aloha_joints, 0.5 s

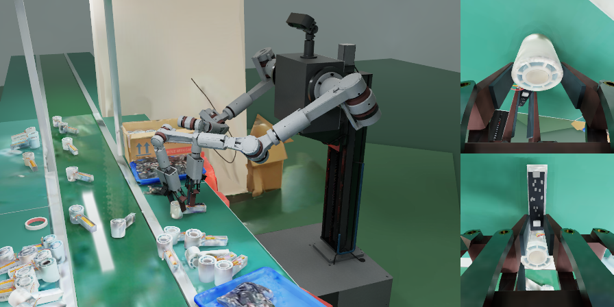R joints 153 -104 -134 -56 30 105 -140, 514 30 56, 14 2 -99, -12 99 0, 19. L joints -145 -104 143 -41 -53 91 -71, 568 35 46, -25 -19 -95, 46 -89 5, 55. Camera 942 1677 880, -32 -88 -34, -94 34 0
[-2.525, -1.811, 2.499, -0.717, -0.927, 1.594, -1.233, 0.70, 2.678, -1.822, -2.340, -0.978, 0.527, 1.824, -2.443, 0.24]

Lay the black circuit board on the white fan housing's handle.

[-2.525, -1.811, 2.499, -0.717, -0.927, 1.594, -1.233, 0.63, 2.664, -1.830, -2.313, -0.975, 0.493, 1.826, -2.461, 0.46]
